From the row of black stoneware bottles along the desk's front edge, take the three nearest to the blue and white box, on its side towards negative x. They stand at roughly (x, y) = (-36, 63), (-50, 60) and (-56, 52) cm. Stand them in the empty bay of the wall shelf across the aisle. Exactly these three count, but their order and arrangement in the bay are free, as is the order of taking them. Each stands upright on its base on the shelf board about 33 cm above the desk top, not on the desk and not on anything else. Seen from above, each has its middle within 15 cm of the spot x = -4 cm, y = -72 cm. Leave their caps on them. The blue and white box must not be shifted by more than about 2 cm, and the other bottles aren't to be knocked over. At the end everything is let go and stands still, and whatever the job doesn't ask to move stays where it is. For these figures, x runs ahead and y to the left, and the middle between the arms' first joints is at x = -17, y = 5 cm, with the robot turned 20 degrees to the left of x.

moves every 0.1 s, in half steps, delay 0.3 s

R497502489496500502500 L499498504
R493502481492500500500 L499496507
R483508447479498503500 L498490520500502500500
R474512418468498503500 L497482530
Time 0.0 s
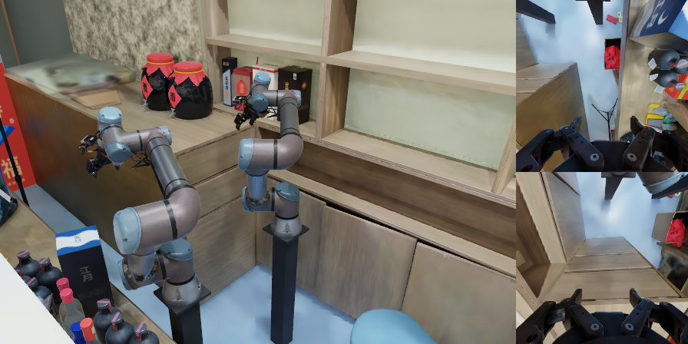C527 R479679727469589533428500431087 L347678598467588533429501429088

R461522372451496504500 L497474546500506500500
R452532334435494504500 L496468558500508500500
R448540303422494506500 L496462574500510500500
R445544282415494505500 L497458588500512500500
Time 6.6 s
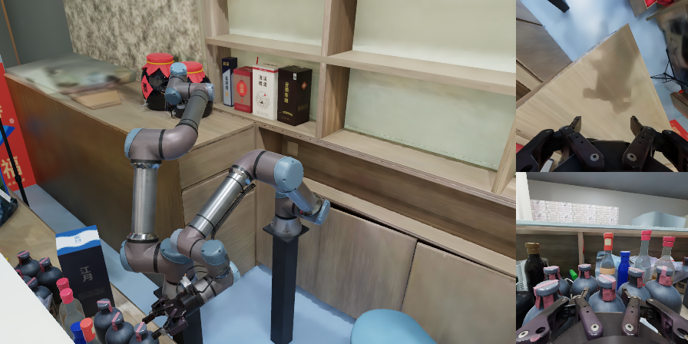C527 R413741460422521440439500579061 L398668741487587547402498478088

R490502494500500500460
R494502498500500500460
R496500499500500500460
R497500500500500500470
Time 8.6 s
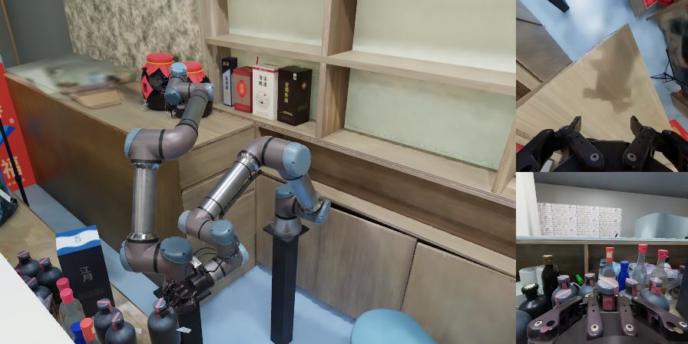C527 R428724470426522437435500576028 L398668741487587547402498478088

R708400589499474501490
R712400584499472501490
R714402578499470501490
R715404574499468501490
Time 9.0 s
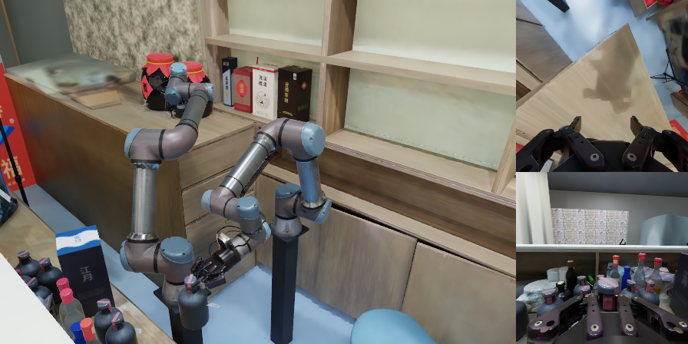C527 R449713480431522431430500571028 L398668741487587547402498478088

R718404571499466501490
R719406569497464500490
R721408568499462499490
R722408567499460499490
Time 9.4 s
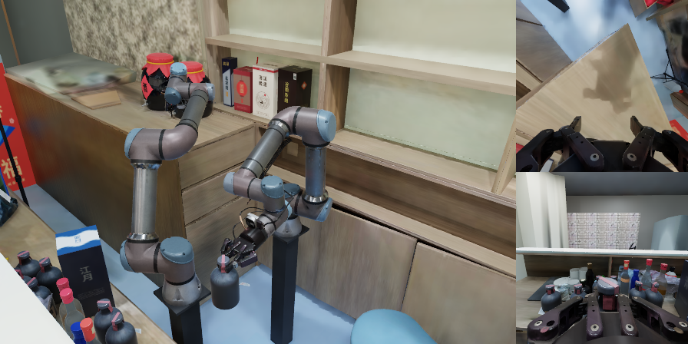C527 R474702489439521423422500562028 L398668741487587547402498478088

R722410569500458500490
R724412571499456501490
R722414575499456501490
R721414576499454501490
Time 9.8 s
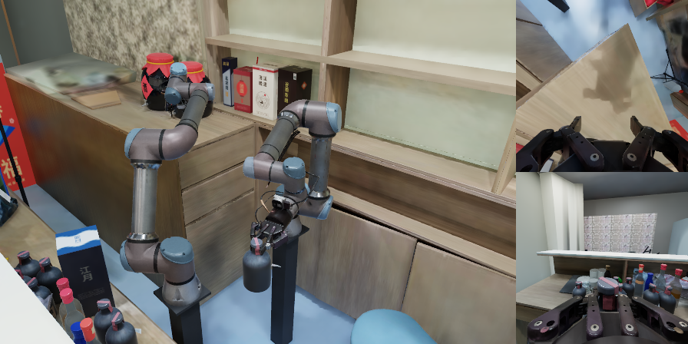C527 R504690498454522414412500547028 L398668741487587547402498478088

R720416584499452501490
R719418588499450499490
R716420594499448499490
R715420598499446499490
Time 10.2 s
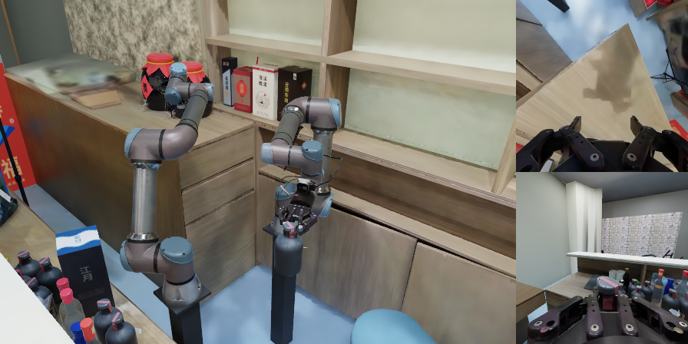C527 R527682505468521408405500533028 L398668741487587547402498478088

R713424607497446500490
R711426615497444500490
R705428624497442500490
R703432633497440500490
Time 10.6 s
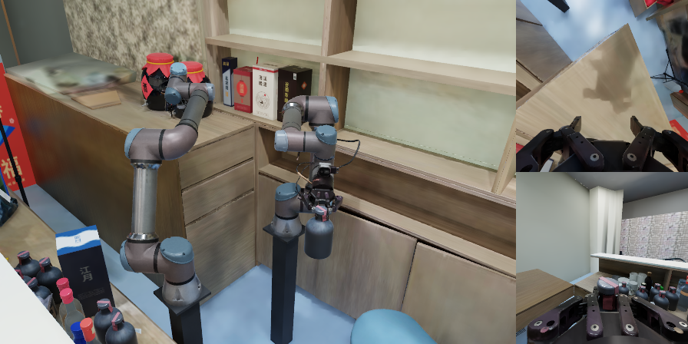C527 R556672517491522403400500509028 L398668741487587547402498478088

R698434642499440501490
R693438648500438500490
R686442658500436500490
R681444664499436499490
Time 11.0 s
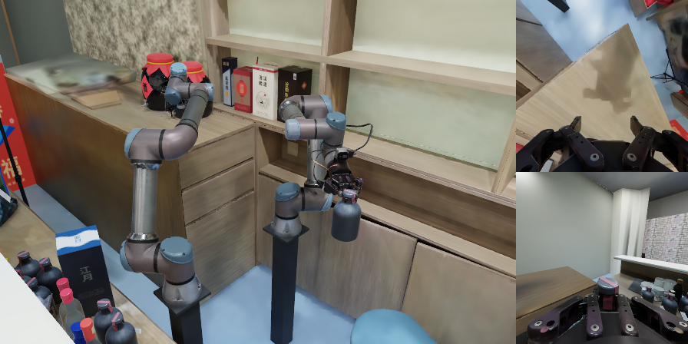C527 R578665530512521403401500488028 L398668741487587547402498478088

R674448674499434499490
R668452682499434499490
R660456691497432500490
R652460697497432500490
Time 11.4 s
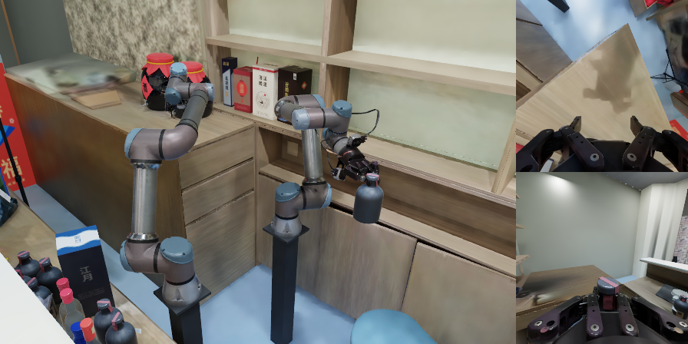C527 R601659547536522409407500463028 L398668741487587547402498478088

R642464704497432500490
R634468710499430499490
R623472717499430499490
R615474723499430499490
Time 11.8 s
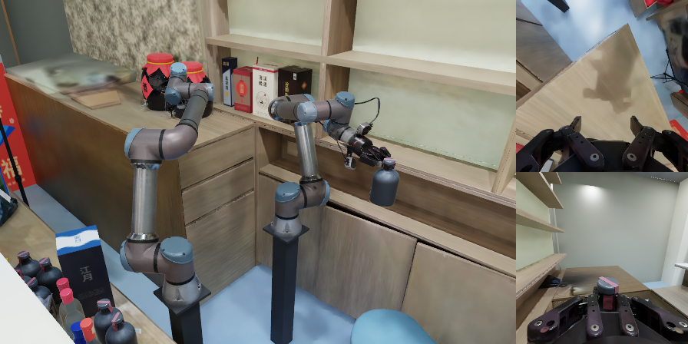C527 R620654569560522423421500439028 L398668741487587547402498478088

R602478728499428499490
R591480734499428499490
R577484738499426499490
R565486743499426499490
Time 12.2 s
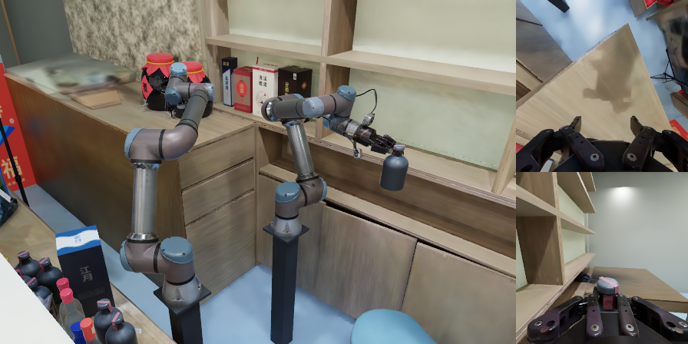C527 R638651598581521446445500417028 L398668741487587547402498478088

R551488746499426499490
R538490749499424499490
R523494751500424500490
R510496750500424500490
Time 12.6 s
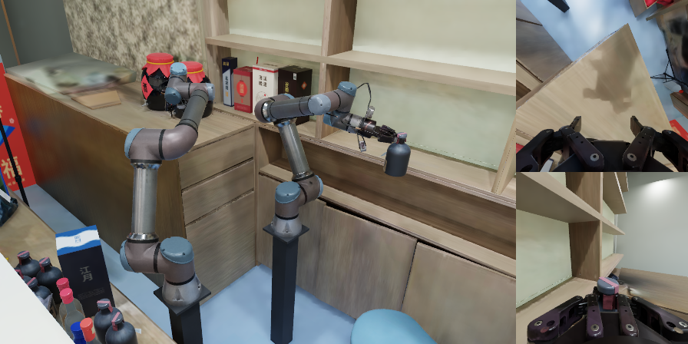C527 R646650622593521469469500405028 L398668741487587547402498478088

R496498745500424500490
R485500739499426499490
R477500718499432499490
R472500700500438497490
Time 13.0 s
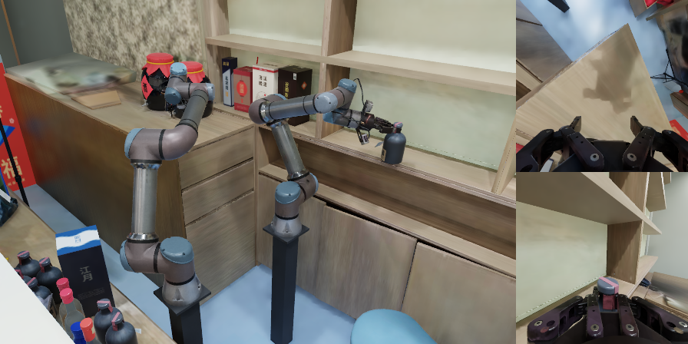C527 R651649655598521503503500400028 L398668741487587547402498478088

R470500666500448497490
R471500640500456497490
R476498605499466499490
R480498579500474500490
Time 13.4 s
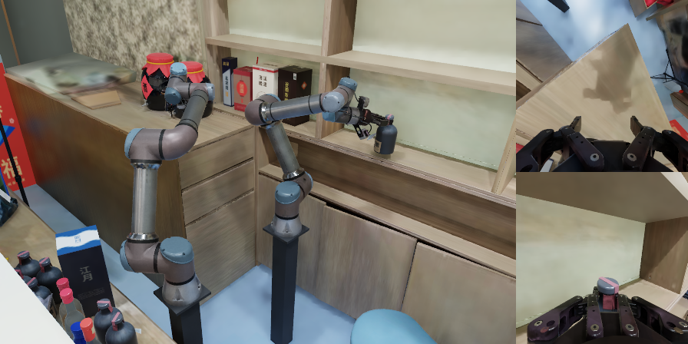C527 R648650681593521530531500405028 L398668741487587547402498478088

R487496550500484500490
R492496530500490500490
R495496517
R496496510
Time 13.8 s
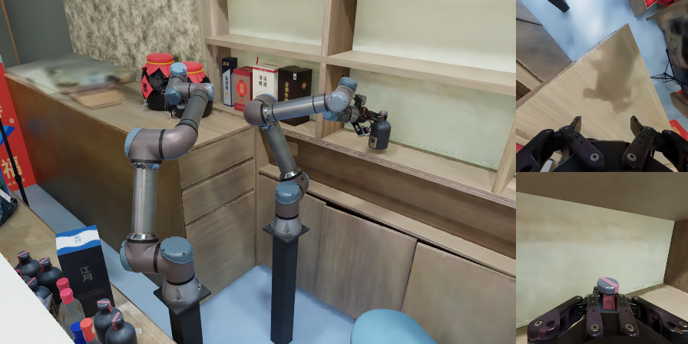C527 R646650693588521542543500410028 L398668741487587547402498478088

R498496506
R496496504
R497496503
hold
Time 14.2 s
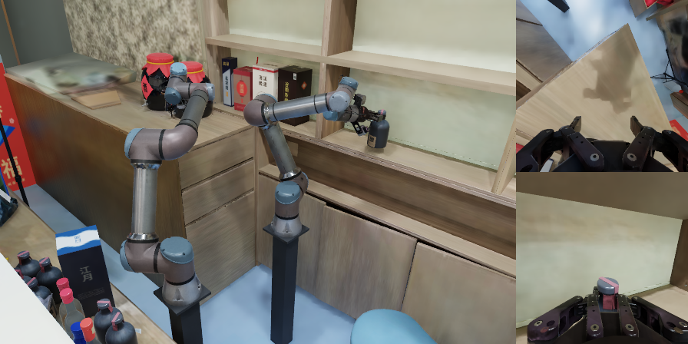C527 R645650695587521544545501411028 L398668741487587547402498478088

hold
hold
hold
hold
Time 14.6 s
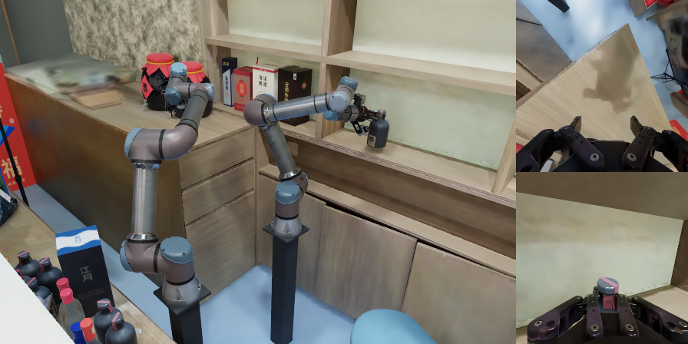C527 R645650695587521544545500411028 L398668741487587547402498478088

hold
R496502510
R493502520500496500490
R480504552500492500490
R469508580500486500490
R456512613500482500490
R444516638500478500490
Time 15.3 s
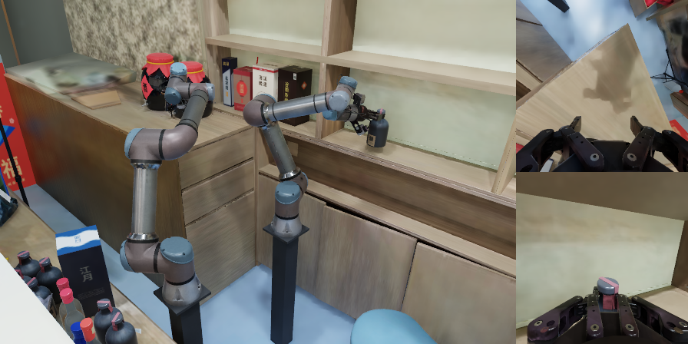C527 R644650696587521545546500411028 L398668741487587547402498478088

R442522644500476500490
R442526644500476500490
R447530629500478500490
R453534616500482500490
